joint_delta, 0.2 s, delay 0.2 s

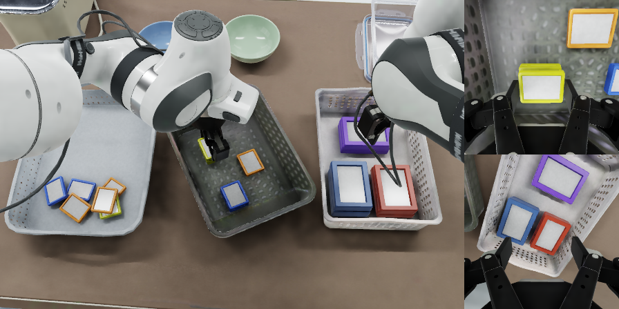R joints 0 -11 18 -129 5 118 -12, 453 -237 170, 0 0 -100, 47 -88 0, 77. L joints -28 13 -11 -120 3 134 25, 481 85 35, 1 0 -100, -88 -47 0, 57. Camera 11 -2 858, 48 4 -88, 8 -100 -1

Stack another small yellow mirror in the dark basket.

L501502500507501495500485
